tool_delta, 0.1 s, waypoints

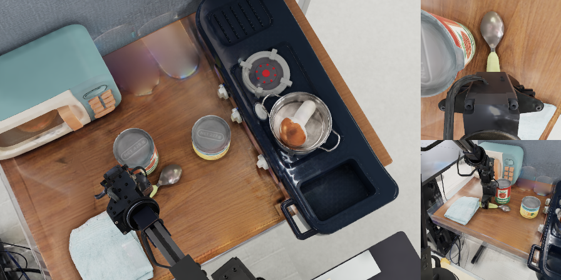R -125 975 130, -1 100 1, 64 1 -77, 38. Camera 992, 0 97 23, 100 0 0

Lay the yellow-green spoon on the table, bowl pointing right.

R502502504499500499501
